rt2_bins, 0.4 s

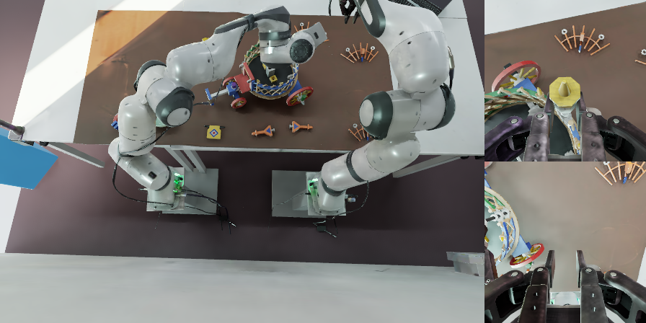R 544 -371 376, -2 -5 -100, 1 -100 5, 26. L 546 -210 259, 71 -17 -69, -24 -97 -1, 26. Camera -219 11 1142, 25 1 -97, 3 -100 0

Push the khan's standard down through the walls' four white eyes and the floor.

0 128 128 128 128 128 128 181 128 128 124 128 128 128 254
